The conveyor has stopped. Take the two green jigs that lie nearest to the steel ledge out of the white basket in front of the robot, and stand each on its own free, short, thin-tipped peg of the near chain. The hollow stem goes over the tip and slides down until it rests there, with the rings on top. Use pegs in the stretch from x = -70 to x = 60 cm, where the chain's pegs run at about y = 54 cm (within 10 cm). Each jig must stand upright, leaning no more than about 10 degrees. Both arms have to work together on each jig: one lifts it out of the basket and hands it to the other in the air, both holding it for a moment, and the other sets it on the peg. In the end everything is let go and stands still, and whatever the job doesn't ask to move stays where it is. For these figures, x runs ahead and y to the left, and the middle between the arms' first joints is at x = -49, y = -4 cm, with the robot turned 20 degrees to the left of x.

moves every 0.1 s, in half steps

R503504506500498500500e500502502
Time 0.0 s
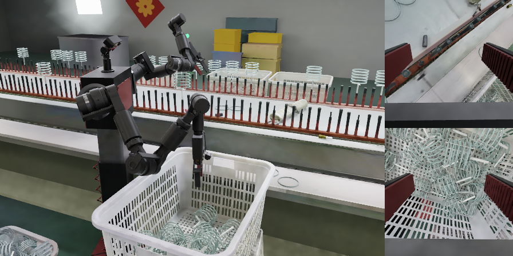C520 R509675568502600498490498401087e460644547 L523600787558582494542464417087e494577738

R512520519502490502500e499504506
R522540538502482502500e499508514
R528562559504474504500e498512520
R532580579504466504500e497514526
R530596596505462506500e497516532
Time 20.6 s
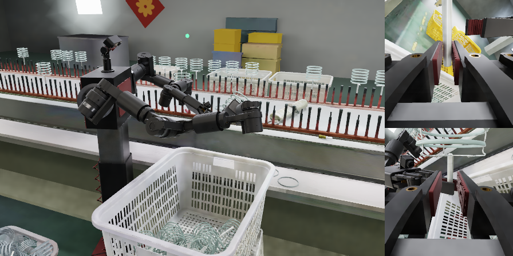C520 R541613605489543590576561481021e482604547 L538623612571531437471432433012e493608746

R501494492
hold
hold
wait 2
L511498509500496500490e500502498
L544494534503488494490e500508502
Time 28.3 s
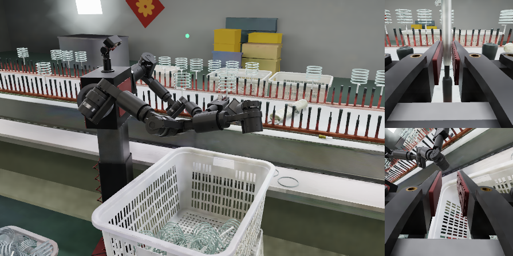C520 R541612604489543590576562480021e482603547 L557637778540500592592500460012e485641765

Le507494505
hold
hold
hold
hold
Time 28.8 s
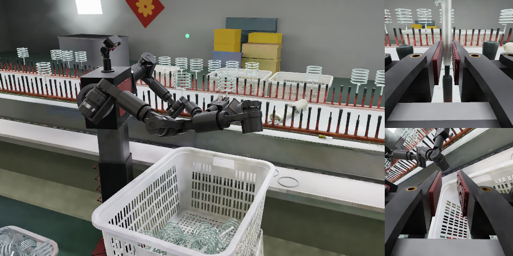C520 R541612604489543590576562480021e482603547 L557637778540500592592500460012e486641765

hold
hold
hold
L500510500e496504498
L500530500e489510495
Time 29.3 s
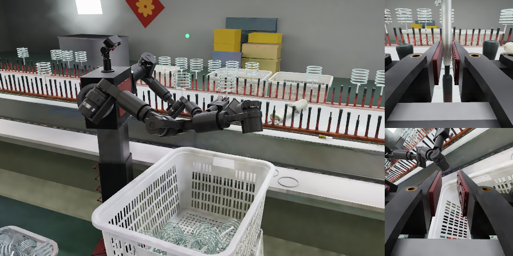C520 R541612604489543590576562480021e482603547 L558638778540499592592499460012e486641765

L500534500e487512495
L500520500e492508497
L500506500
hold
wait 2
L500500500500500502525
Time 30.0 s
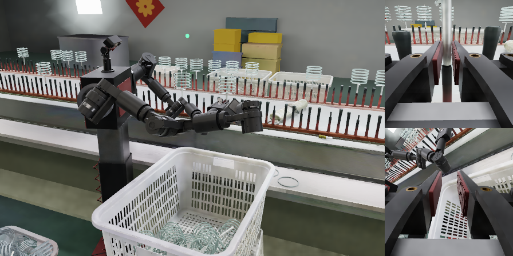C520 R541612604489543590576562480021e482603547 L558641778540499592592500460012e484642765

L500500500500500502525
L500500500500500500522
L500500500500500500506
hold
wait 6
L492502479e494496480
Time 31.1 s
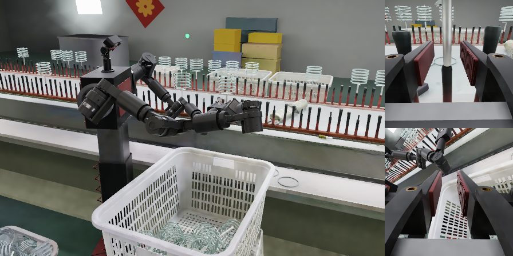C520 R541612604489543590576562480021e482603547 L557642778540500592592500460036e484642763

L473502434e480486438
L458500402e467476407
L461498413e470476421
L479496456e484486461
L495498488
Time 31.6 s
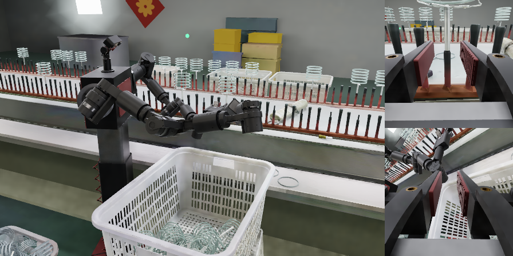C520 R541612604489543590576562480021e482603547 L550642762541500591591501459036e478638749

hold
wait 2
R504514502496502502500e500504502
R513556509487504507500e499516506
R520610516477508512500e497530510
R524664522466512518500e494548517
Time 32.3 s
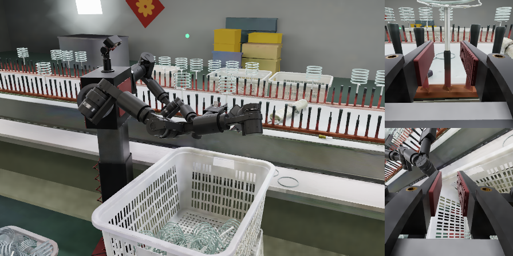C520 R545628606490553584571563469021e481607548 L550642762541500591591501459036e478638749

R520712518454512519500e492560523
R511748509445510518500e487568527
R496770496439508514500e481576530
R482776484435504509500e475582533
R471768471434498501500e469584533
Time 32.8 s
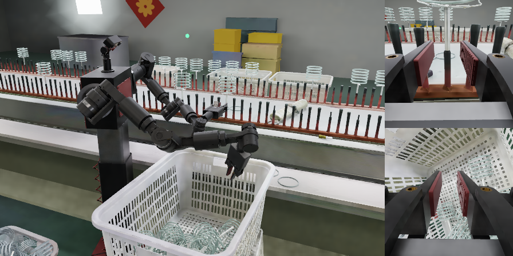C520 R546692604489587547561544434021e477624555 L550642762541500591591501459036e478638749

R464750465437490492500e463584534
R465722467442482488500e459580534
R470690477448478483500e457572534
R475656492456474478500e455566531
R481624510466472477500e454558527
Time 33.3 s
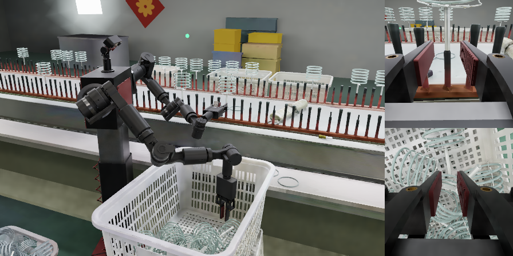C520 R540742597501600501575500433021e467642563 L550642762541500591591501459036e478638749

R486596523476472478500e458548524
R489570529482476482500e464540520
R491546529488482485500e473528515
R494526523495488490500e483516508
R497510510498494496500e492506503
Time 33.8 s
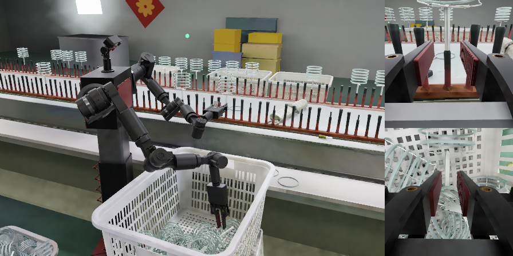C520 R539755602514598490583482447021e460650567 L550642762541500591591501459036e478638749

hold
hold
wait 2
R504508502e503500508
R514528503502502500500e506500521
R522550504e508500539
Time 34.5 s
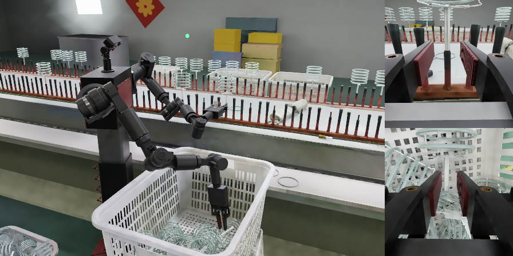C520 R541759603515598490583482447021e461650570 L550642762541500591591501459036e478638749

R520566504502504500500e511500551
R511570507e511498553
R499562506e509498547
R496540504e505498534
R498516502e504498518
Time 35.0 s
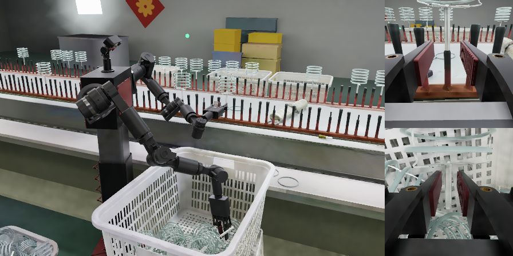C520 R542773603515598491582482446021e463650579 L550642762541500591591501459036e478638749

R500504502
hold
hold
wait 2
R502506500e505496512
R506520499e511490527
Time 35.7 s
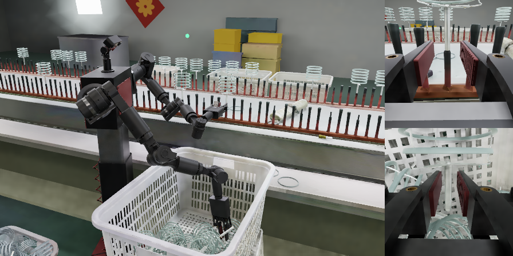C520 R543774603515598491582482446021e463649580 L550642762541500591591501459036e478638749

R504526500e513488531
R500514500e508492521
hold
hold
hold
hold
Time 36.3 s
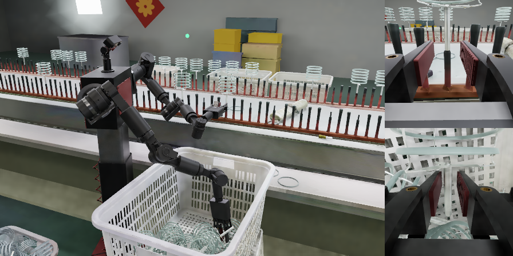C520 R543777603515598491582482446021e464648583 L550642762541500591591501459036e478638749

R500500500498500500478
R500500500498500500478
R500500502500500500488
R500500500500500500490
R500500498500500500490
R500500500500500500490
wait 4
R505492508
R510484515
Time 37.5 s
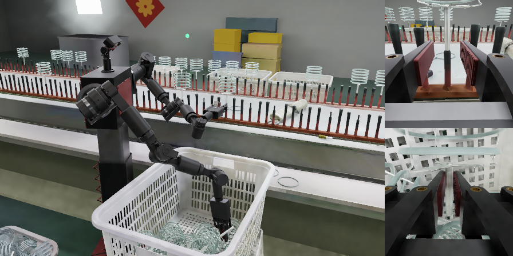C520 R543776603515598490582482446010e465648584 L550642762541500591591501459036e478638749

R514478517
R510482515
R507480511
R505476510
R505472510
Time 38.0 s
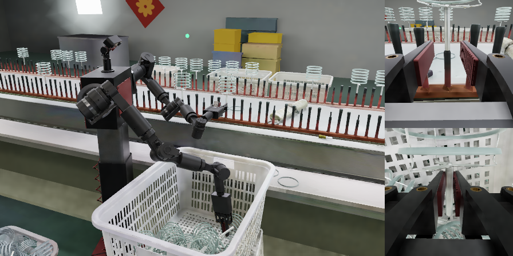C520 R545770608515598491582483446010e466647585 L550642762541500591591501459036e478638749

R505472510
R505472508
R505472508
R505472508
R504482504
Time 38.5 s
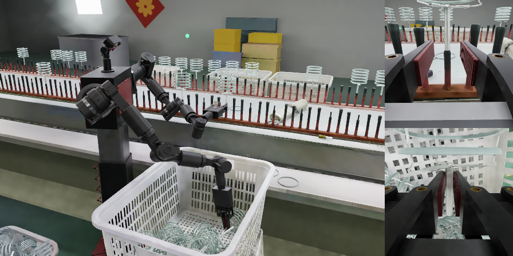C520 R546764610515598491582483446010e466647582 L550642762541500591591501459036e478638749

R500482500
R496476500
R496472500
R496472498
R498470498
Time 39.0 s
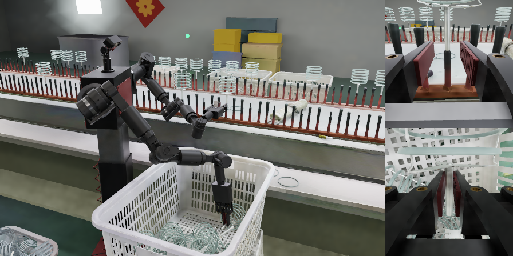C520 R546757611515598491582483446010e465647579 L550642762541500591591501459036e478638749

R498470500
R498478498
R496478498
R494474499
R496472498
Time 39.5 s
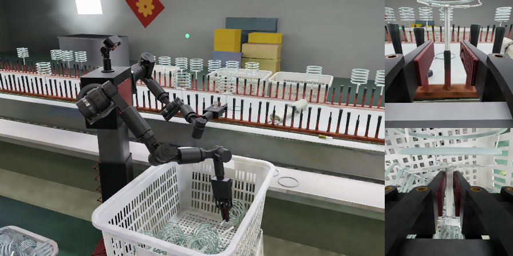C520 R544750611515598491582483446010e465647575 L550642762541500591591501459036e478638749

R498484498
R500496500
hold
hold
R500496498502502502490e502498500
R496486496507506507490e507492493
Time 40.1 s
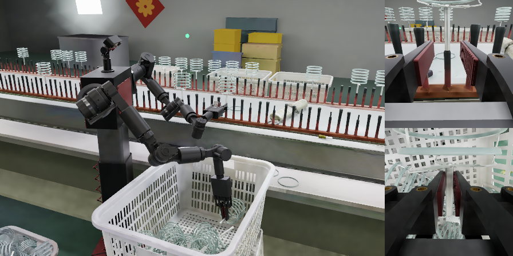C520 R544749611513599492582484445010e465646574 L550642762541500591591501459036e478638749

R494470499513514513490e515484488
R496448500522520516490e520476482
R499424508530522519490e524470476
R504398518536524520490e527464471
R509368529544524520490e531456469
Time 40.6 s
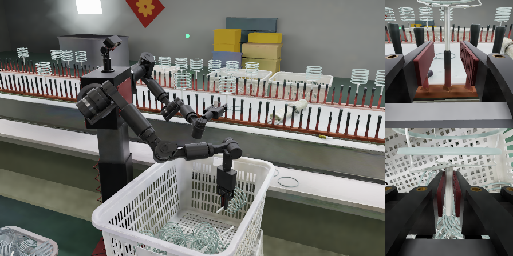C520 R542731614497599516571513431010e471640568 L550642762541500591591501459036e478638749

R516334539552520519490e531452465
R522304540558514514490e533446465
R526276538561508508490e530442463
R521256526560502502490e526440463
R513246513560496498490e524440463
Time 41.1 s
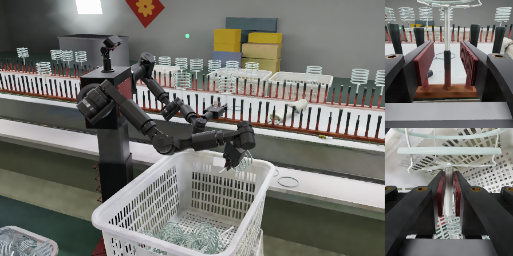C520 R545677623490577563563554445010e477627559 L550642762541500591591501459036e478638749

R504248500558492492490e521442466
R492262485553490487490e515450468
R481292476545488483490e509458471
R477330472535490484490e506464475
R477374474527492487490e504472481
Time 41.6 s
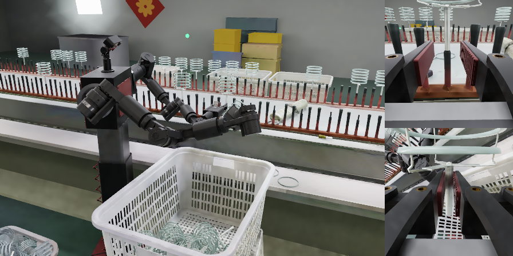C520 R541625619489547588574563476010e481615553 L550642762541500591591501459036e478638749

R486426481515494490490e503484490
R495472492506498495490e502492496
R500494498
hold
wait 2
L507500493498504498500e502498500
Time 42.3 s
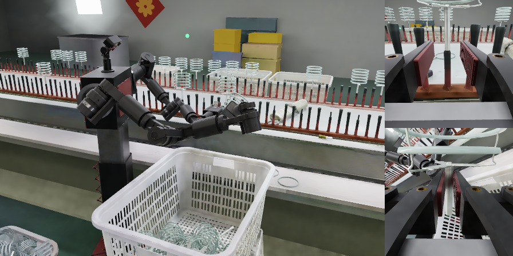C520 R540618618489543589576562480010e481614551 L551642762541500591591500459036e479638749

L525498473490512497500e506494499
L547494447479524494500e512486499
L566486415469534491500e518478498
L576478380463546490500e524470498
L577466342459556488500e528464499
